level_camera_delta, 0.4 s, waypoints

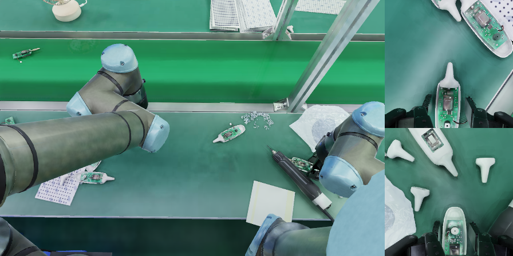R 367 753 245, 0 100 0, -38 0 -92, 44. L -165 752 396, 0 100 0, -51 0 86, 49. Camera 770, 0 89 45, 100 0 0

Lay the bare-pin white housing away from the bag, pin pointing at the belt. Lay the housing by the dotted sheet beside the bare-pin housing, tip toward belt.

R500502500500500501460 L500503499500500500460
